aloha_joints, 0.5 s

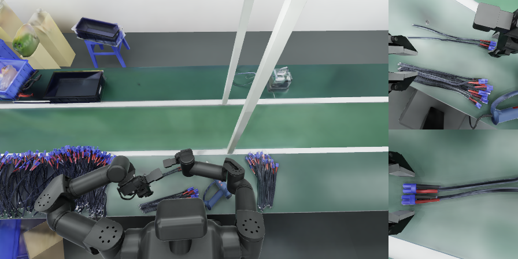R joints -58 -11 89 -82 15 58 68, 421 5 27, 0 0 -100, 97 23 0, 57. L joints -68 68 -69 -138 128 83 48, 240 189 217, 8 -16 -98, -89 -47 0, 27. Camera 29 -38 1274, 47 -2 -88, -3 -100 1
[-1.194, 1.183, -1.207, -2.404, 2.240, 1.442, 0.845, 0.26, -1.018, -0.198, 1.558, -1.423, 0.263, 1.013, 1.180, 0.53]

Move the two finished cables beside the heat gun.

[-1.194, 1.183, -1.207, -2.404, 2.240, 1.442, 0.845, 0.25, -0.990, -0.185, 1.553, -1.378, 0.265, 0.984, 1.147, 0.23]
